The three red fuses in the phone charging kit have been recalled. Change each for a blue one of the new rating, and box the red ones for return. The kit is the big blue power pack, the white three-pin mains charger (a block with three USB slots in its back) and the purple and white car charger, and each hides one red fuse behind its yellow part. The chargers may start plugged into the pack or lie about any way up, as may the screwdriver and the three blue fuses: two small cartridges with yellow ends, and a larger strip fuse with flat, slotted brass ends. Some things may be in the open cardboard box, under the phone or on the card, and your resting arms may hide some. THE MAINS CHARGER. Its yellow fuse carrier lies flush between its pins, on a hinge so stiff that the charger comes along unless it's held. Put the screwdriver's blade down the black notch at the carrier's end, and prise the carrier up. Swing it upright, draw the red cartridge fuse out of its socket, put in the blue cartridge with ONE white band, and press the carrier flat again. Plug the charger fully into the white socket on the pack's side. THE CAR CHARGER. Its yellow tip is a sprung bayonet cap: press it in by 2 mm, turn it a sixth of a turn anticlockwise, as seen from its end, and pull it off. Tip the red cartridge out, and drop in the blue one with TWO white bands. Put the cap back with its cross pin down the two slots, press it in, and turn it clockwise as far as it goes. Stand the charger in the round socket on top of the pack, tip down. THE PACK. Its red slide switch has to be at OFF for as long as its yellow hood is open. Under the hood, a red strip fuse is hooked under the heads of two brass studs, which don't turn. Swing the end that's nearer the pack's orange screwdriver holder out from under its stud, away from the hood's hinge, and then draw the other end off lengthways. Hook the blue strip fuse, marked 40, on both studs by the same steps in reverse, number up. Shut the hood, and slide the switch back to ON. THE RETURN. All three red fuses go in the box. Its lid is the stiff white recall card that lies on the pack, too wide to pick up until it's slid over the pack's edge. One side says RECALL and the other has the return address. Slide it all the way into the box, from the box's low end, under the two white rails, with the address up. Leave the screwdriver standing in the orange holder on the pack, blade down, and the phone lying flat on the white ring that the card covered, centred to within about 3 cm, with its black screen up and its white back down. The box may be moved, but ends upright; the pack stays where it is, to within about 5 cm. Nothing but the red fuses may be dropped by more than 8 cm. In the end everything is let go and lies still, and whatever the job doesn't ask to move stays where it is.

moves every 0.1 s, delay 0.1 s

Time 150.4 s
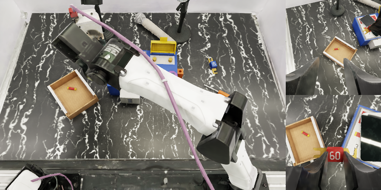C565 R458625336467561572592504539027 L412583306528532591596500471042

R409526484513472506490 L498500501500499497500
R430544489510479504490 L499501501500499497500
R447558495507485503490 L499501501500499497500
R467566500504491502490
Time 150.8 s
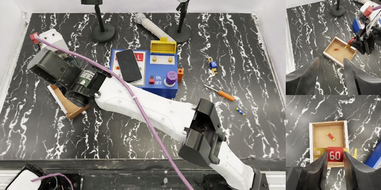C565 R438635330450554568581502559027 L412583306528532591596499471042

R478570501502494501490
R483569502501496501490
R486565502501497502490
R489561502501497501490
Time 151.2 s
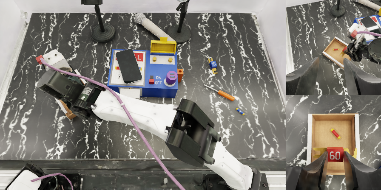C565 R436654329449555566579500561027 L411583306527532591596497472042

R492560500500497500490
R492545500
R492531501
R492519501
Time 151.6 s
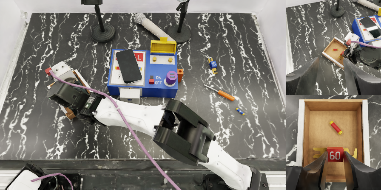C565 R436666329450556566579499561027 L411583306528531591596497472042

R492513501
R493515500
R494516499
R496516499
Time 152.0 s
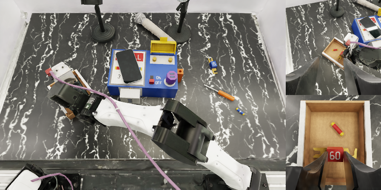C565 R434665330448554566579500562027 L411583306528531591596497472042

R498513499
R500507500
hold
hold
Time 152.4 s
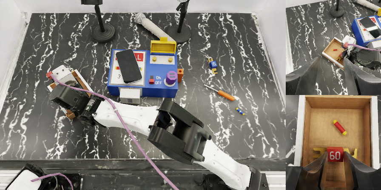C565 R434669329447555565578500563027 L411583306528531591596497472042

hold
hold
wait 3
R503501498499501498514
R506503497499501496514
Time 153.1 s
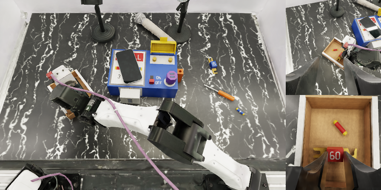C565 R434669329447555565577500563027 L411583306528531591596497472042

R508488497498502496513
R511473498497504496500
R522455498495510498524
R529433499493515501524
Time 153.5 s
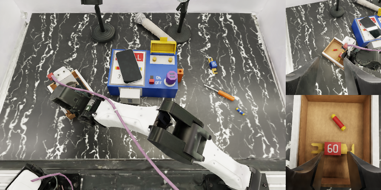C565 R437671328452561563578497563046 L411583306528531591596497472042

R547419495492523504518
R560411491492529505500
R573416489492533504500
R583433487491535502500
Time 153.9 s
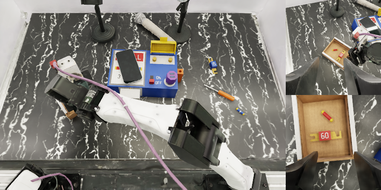C565 R448648325460563566588506547064 L411583306528531591596497472042

R591457490490536499500
R597474495490537497500
R602486502491537496500
R604489507492537496500
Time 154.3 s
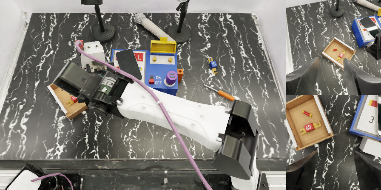C565 R470636322480570569598511518064 L411583306528531591596497472042

R605492509493536497500
R604492510494536497500
R602494509495535497500
R600495508495535497500
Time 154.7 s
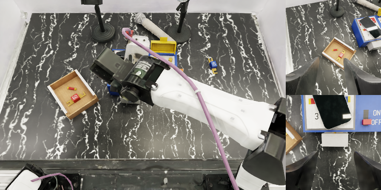C565 R498635326502575566598510485064 L411583306528531591596497472042

R599496507496534496500
R600497506495534496500
R599496507496534496500
R598496507496534497500
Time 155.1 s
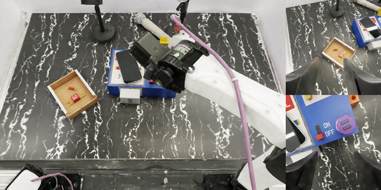C565 R525635332523578558588509453064 L411583306528531591596497472042

R593501510497534497500
R589506513497535497500
R577516520496534496500
R567525526495534495500
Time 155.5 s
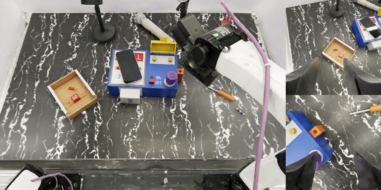C565 R551636339539580546566510426064 L411583306528531591596497472042

R553537533494532493500
R543539538495530493500
R538536540496528492500
R538532540497528492500
